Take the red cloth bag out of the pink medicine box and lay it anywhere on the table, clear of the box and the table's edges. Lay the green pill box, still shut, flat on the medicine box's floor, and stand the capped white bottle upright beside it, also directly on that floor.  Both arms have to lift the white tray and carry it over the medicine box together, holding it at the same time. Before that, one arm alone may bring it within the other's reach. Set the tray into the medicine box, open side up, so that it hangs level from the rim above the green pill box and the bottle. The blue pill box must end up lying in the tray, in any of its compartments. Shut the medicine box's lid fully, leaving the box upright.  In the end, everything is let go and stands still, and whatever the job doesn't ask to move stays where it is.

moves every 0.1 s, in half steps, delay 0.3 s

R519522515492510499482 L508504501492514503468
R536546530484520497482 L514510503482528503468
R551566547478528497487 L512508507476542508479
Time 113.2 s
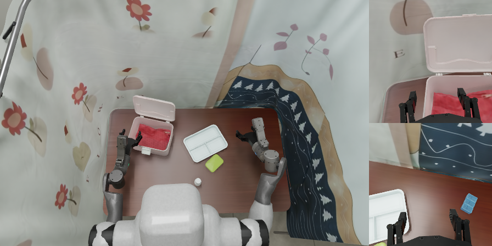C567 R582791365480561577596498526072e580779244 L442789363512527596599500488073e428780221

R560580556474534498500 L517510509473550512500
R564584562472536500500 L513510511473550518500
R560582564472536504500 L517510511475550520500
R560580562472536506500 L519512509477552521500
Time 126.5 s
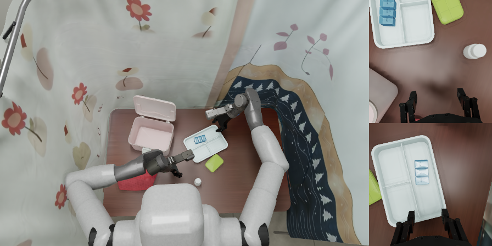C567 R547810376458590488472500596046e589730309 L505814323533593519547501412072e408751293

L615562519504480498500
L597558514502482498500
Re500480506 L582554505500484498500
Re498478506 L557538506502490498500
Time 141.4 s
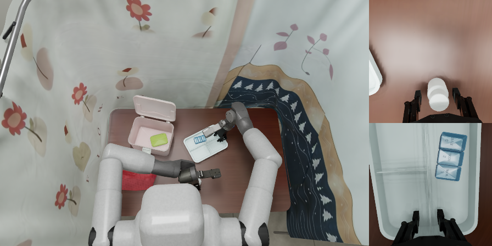C567 R554837370477597488455500589031e583730312 L524832307523597505520501402056e439734313

L502500496500502500492
L502500496500502500492
L502500498500500500492
hold
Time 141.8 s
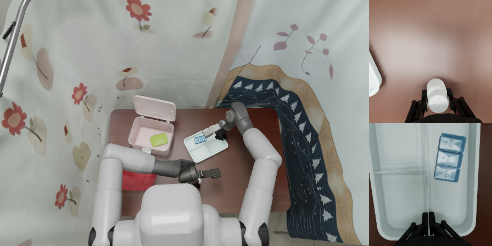C567 R553837369477597488455500589002e583730312 L524833307523597505520500402033e439734313

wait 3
R502484494500506500499 L496462504
R503468486500512500499 L491426511
R506472468502530500499 L469404556504504500490
R505488450502544500499 L445404588504508500490
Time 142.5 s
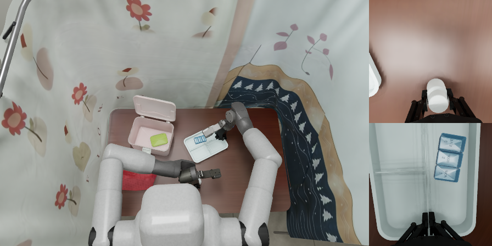C567 R553836369477597488456501590002e586729310 L524831306522597503520499402033e437731314

R506496432498550502499 L433406606504508500490
R504496432498552504499 L430408605502506498490e443384492
R506496437500548502499 L420418605504506500490e447382483
R504496442500542502499 L407426612506508502490
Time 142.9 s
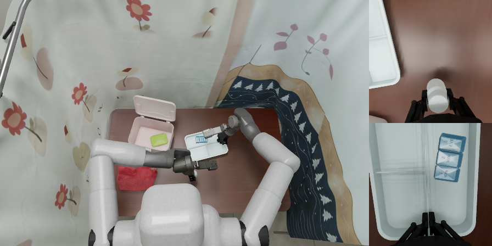C567 R555833362476597495480500598002e597723305 L517815316523597502515499401033e430720314

R501504456500530502499e539514453 L394448599504510502490
R500510468500522502499e524518466 L384462596504512500490
R499518480500514502499 L373482584502512502490
R499524486498508500499 L367492583502512502490
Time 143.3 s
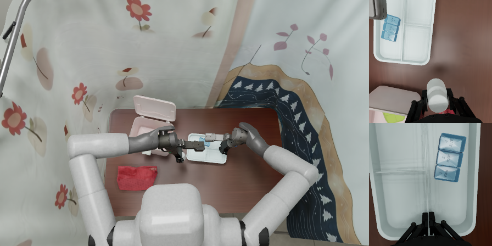C567 R557833351475597504513499599002e610722295 L501800335524597501507499400033e419701311

R500514494 L367498577500512502490
R498504500 L367498579500512502490e457518479
L384498569502510500490e463528484
L405500558500506498490
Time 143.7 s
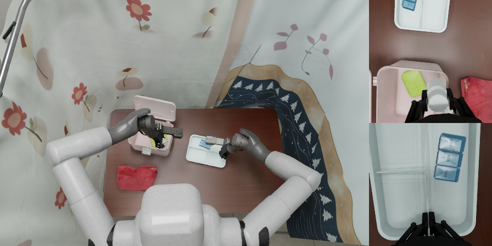C567 R557837347476597505522500598002e612724291 L473796353524597498493500400033e409694305

L430500540500506500490
L446502531502504500490
L473502514
L486500507
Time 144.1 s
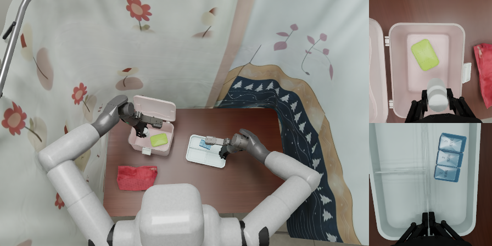C567 R557837347476597505522500598002e612725291 L456796363523597497486500401033e404697303

L496500500
hold
hold
hold
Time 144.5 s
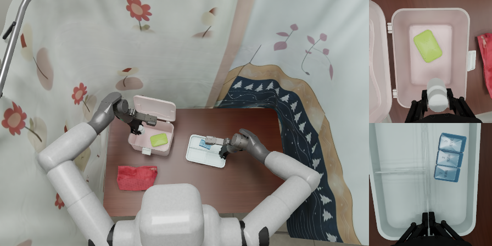C567 R557837347476597506522500598002e612725291 L451796366524597497485501401033e404698303

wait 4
L498530502498498502490
L494560504
L498596498
L498614496e509576515
L499610492e511578513
L508594496
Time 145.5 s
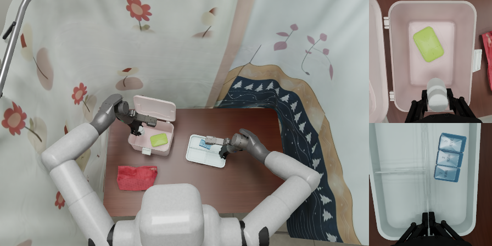C567 R557837347476597506522500598002e612725291 L450804367523597497486501401033e405702304

L508568499
L504554498
L502538500
L504530500
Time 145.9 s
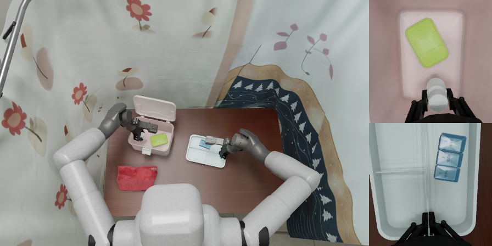C567 R557837347476597506522500598002e612725291 L449824367523597497486500401033e408714307

L504516502500500500519
L502506500500500500519
L502500502500500500515
hold
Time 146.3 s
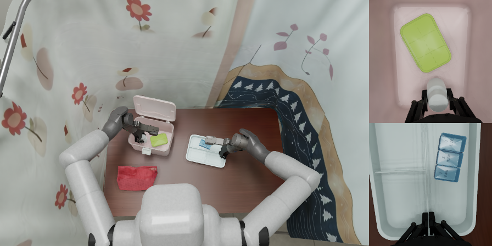C567 R557837347476597506522500598002e612725291 L450831366523597496486500401035e410719308

hold
L504500500
hold
hold
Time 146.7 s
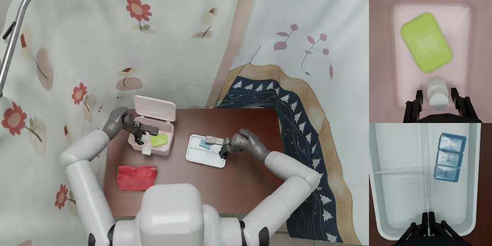C567 R557837347476597506522500598002e612725291 L450832367522597496486500401051e410719308

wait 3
L500464500
L500430500
L498388506
L500368504
L527380482504482502500e456440467
L551402455504466504500e456456465
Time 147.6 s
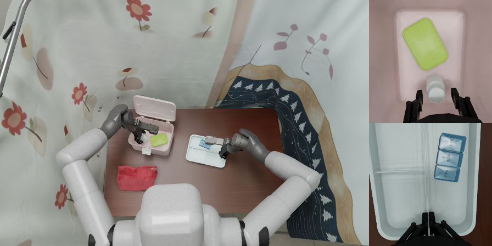C567 R557837347476597506522500598002e612725291 L450823366522597495486499401051e408714307

L582436427500456502479
L591458422500446504479
L596476426500446500486
L594484438502446494500
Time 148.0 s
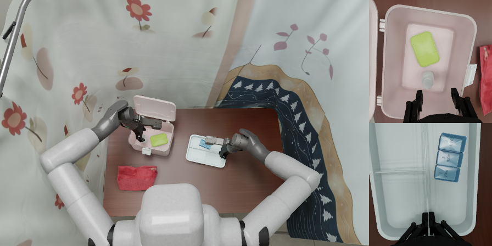C567 R557837347476597506522500598002e612725291 L456802360520598501505500400048e401705302

L591492454505446490500
L594498464507440486500
L598510472511432485500e531528522
L607524473515422483500e544530529
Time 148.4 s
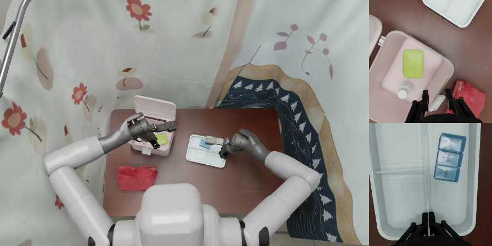C567 R557837347476597506522500598002e612725291 L474797349520598510542500409030e399712301

L599558484519416483500e558556532
L589590488519416483500e572588530
L576620495519432485500e581612519
L568628506521452487500
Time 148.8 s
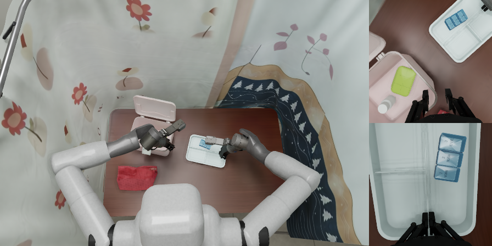C567 R557837347476597506522500598002e612725291 L492797349527592527569501428030e403720303

L551610513519466491500
L541592509518472495500
L527564508514480497500
L520546501506488500500
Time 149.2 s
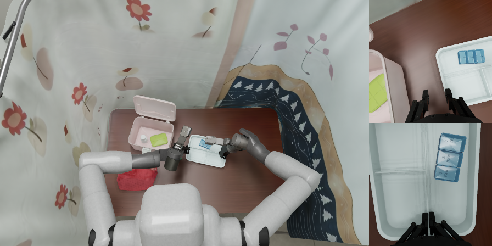C567 R557837347476597506522500598002e612725291 L507817352520582554594500465030e418738307

L506522504504492502500
L500508500
L496504498
L496502498
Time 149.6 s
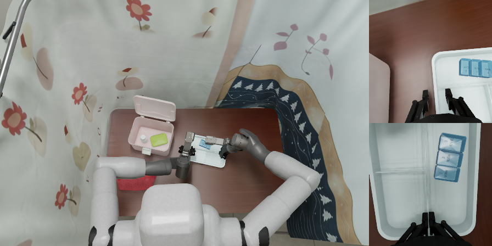C567 R557837347476597506522500598002e612725291 L513828354514577563598500478030e429749305

hold
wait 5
L498504498498502498500
L494510496
L494508498
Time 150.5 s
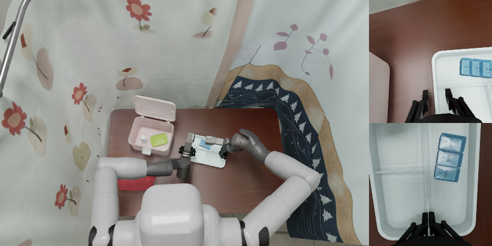C567 R557837347476597506522500598002e612725291 L512829354513576563598501479030e430749305

L498510498
L500512500
L500512498
L502512498
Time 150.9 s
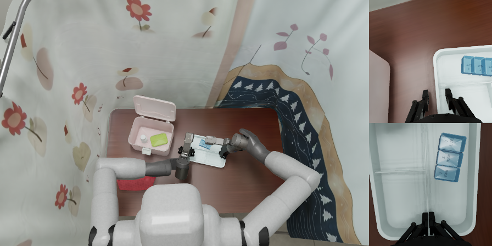C567 R557837347476597506522500598002e612725291 L512830354514577563598500478030e429750305

L504512500
L504510500
L504510498
L504512498
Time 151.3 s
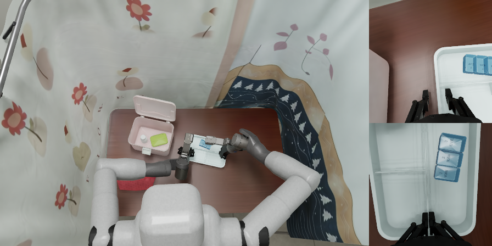C567 R557837347476597506522500598002e612725291 L511832354514577563598500478030e429750304

L502510498
L502504500500500500469
L504500500500500500469e506492506
L504500500500500500482e506492506
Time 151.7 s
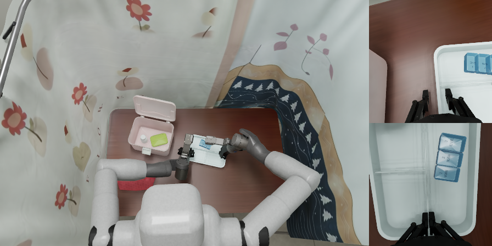C567 R557837347476597506522500598002e612725291 L511834354514577563598500478030e429751304

R506502500 L500500500500500500492
R504502500 L500500500500500500492
R504502500 L500500500500500500492
R504500502
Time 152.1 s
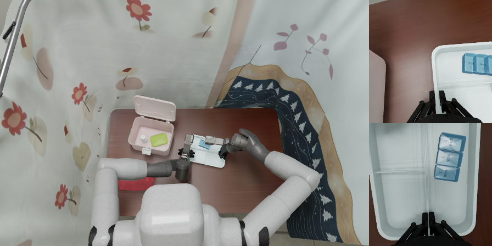C567 R556837347475597505522500598002e612725291 L512835354514577563598500478008e430750305

R504500502
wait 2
R502472500 L500472500
R502444500 L500444500
R496426504 L492426506
R490422507 L488422507
R472418508 L470418508
R456416509 L454416509
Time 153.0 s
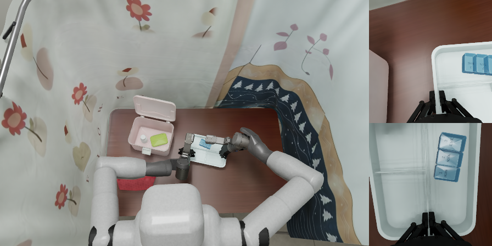C567 R556828346475597505522501598002e614721290 L512826353515577562597500478008e427746306

R437420510e493492510 L433422510
R423426511e483500521 L421426511
R410438510 L408440510
R406446510 L404448510
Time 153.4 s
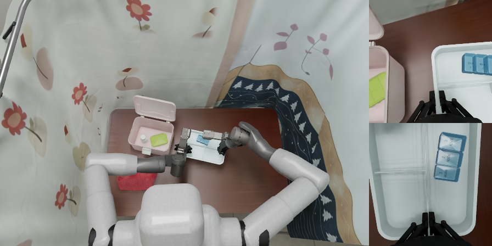C567 R549812347476597505522501597002e614717291 L504810354515577562597499477008e417738306

R404462510 L401462512
R402472510 L401474512
R400488510 L398490510
R400496508 L396498509
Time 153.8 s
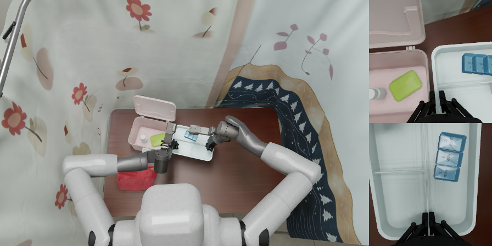C567 R531802349476597505522500597002e607718298 L486800356515577562597499477008e401730299

R400502506 L396504507
R400502506 L396504509
R400504506 L396506509
R400504504 L396506507e457492425
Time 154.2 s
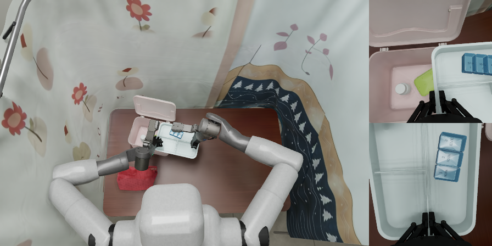C567 R512801351476597506522500597002e595721307 L467798358515576563597499477008e387725287

R406504504e422504531 L402506506e466496430
R410502504e424496527 L406506506
R434500506 L430502506
R452500503 L448502505
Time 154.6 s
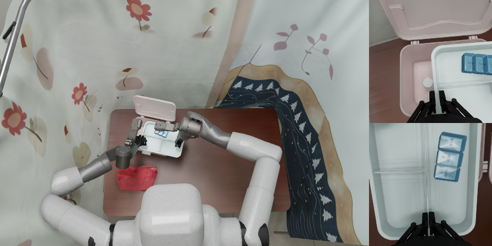C567 R493802352475597505523500597002e580725314 L448799359515577562597499477008e379721274

R476498500 L472502504
R490498499 L486500503
R496498498 L494500500
R496498496 L494502500
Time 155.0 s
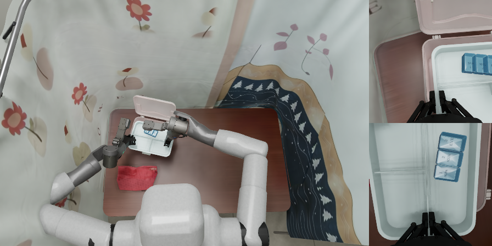C567 R483802353476597506522500598002e571725317 L438800360515577562597499478008e376720267

R498498496 L494502500
R498498496 L494500500
R498500498 L494500500
R498500498 L494502500
R496500504 L494502506
R497500508 L495502512
R499500510 L495502512
R499500510 L495502512
R497502512e490470507 L495502514
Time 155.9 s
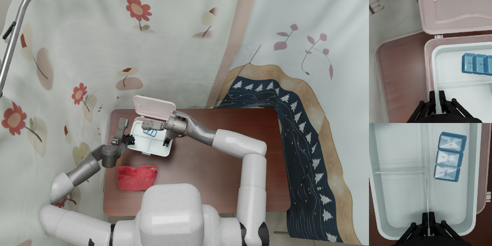C567 R483802353475597505522500597002e570725317 L438800360515577562598499478008e375720266

R499502510e490466507 L495502512
R501500514 L497500514
R499502514 L497502514
R499502512 L497502512
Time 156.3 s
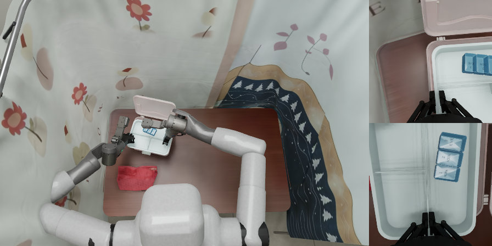C567 R482803355475597505522501597002e568722318 L437800362515577562598499478008e376720268

R499502510e490474505 L497502512
R499502512e488470505 L497500514
R501498514 L497500514
R501500512 L499500514
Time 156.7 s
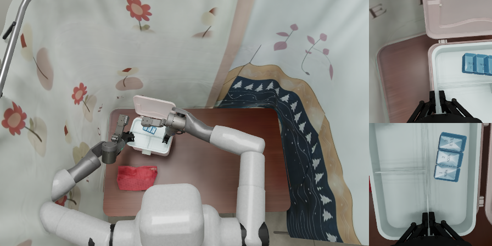C567 R481803358475597505522501597002e566719318 L437801364514577562598499478008e377721269

R501502512 L497502514
R499502510 L497502512
R499502512e488478503 L497502512
R499502514e486476503 L497500514
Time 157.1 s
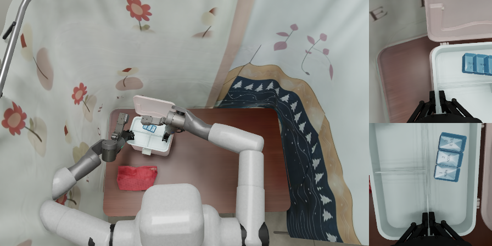C567 R481803360475597505522500597002e564716319 L437801367515577562598499478008e377721271

R501500514 L497500514
R500506506 L499506508
R502512502 L498510506
R502512500 L498510502
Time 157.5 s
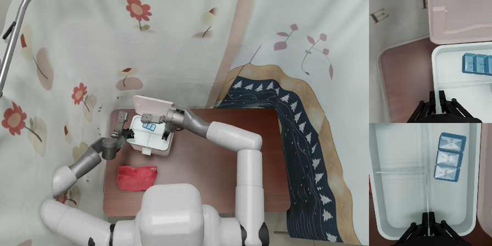C567 R481803362475597505522500598002e562713319 L436801369514577562598499478008e378721272

R502514500 L498512500
R502514500e494492500 L498514502
R502514500e494490500 L500514500
R504512500 L500512502
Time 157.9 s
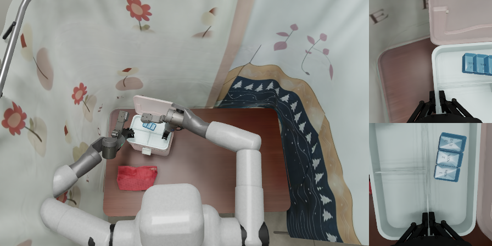C567 R481805363475597506522500598002e561713319 L436803370515577563598500478008e378722273

R502514500 L500514502
R502514498 L500514500
R502514498 L498514498
R502516498 L498514500
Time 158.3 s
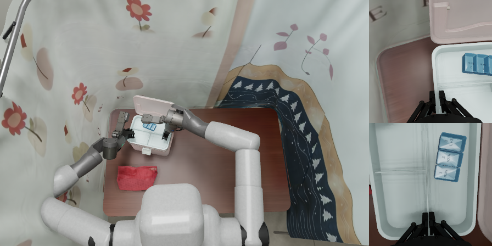C567 R481807363475597506522500597002e560713320 L436805370515577563598499478008e378722273

R502514498 L500514500
R502510498500500500521 L500508500500500500514
R502504500500500500521 L498504500500500500514
R500502498500500500516 L500502500500500500512
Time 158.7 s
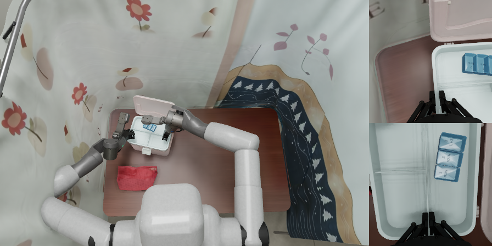C567 R481809363475597506522500597002e560714320 L436807370515577563598500478008e379723274

L506500500
L508500499
R498502496 L508500497
L508500497
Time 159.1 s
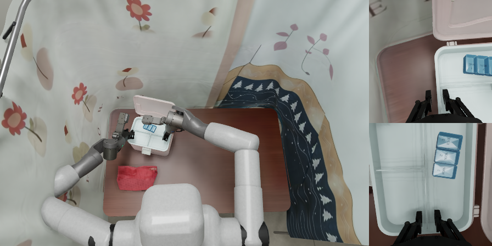C567 R481810363476597506523500597021e560715319 L435808370513577563598501479021e379723274

L506500500
L504500500
hold
hold
hold
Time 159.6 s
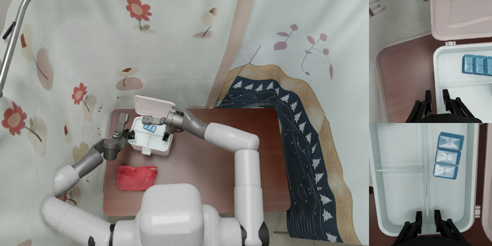C567 R481810363475597506522500597021e560714319 L436808370514577563598500478021e379723274

R506466498 L502466502498502500500
R512432495 L502432502
R553434481502512502500 L509402523497522508500
R594458460502522502500 L522400535489540515500
R619480444498524500540 L525400549487546521532
R612486441498522502540 L527406548489548523532
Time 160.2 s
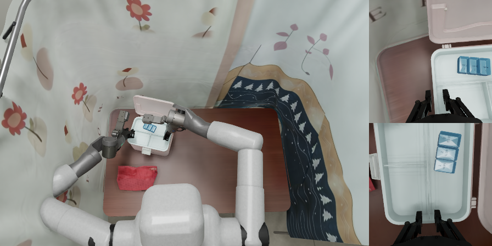C567 R485801361475597507526499597021e569712318 L437799369517580557596501470021e379720275

R597490450500520502540e601492452 L527410546491548523521
R583492457500516500521e579480453 L525414545492546525505
R560492472502510498509 L525416543494544526500
R541496481500508500500 L525416543496544526500
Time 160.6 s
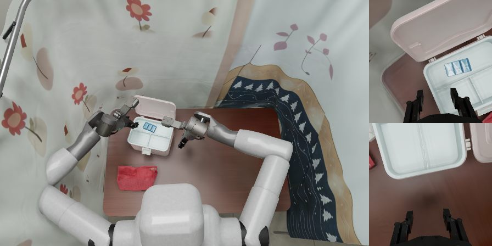C567 R506799351477597510541500591057e590712311 L443784376522587543581509442051e384712284

R517498491e509472491 L523426543498544528500
R506498500e496462502 L521434545502544528500
R502496504 L521462541504544528500
L520482539506542528500
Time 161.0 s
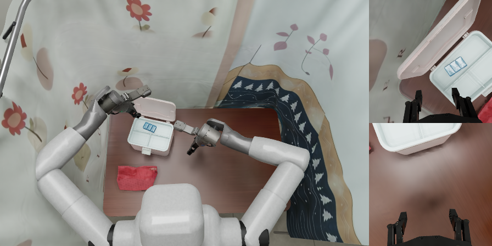C567 R517798345477597512548501588071e600709305 L450767384518594530550518415053e397696296

L518506531504534524500
Re488468505 L516514527505528518500
Re486462507 L509516519505520512500
R504498504 L507514512503514508500
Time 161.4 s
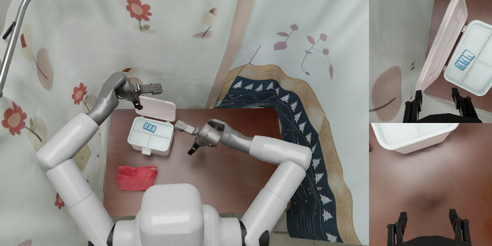C567 R518798346478597512548500588071e600705305 L455762391509595529518527405053e410688303

L500506506502506504500
hold
hold
L496498502
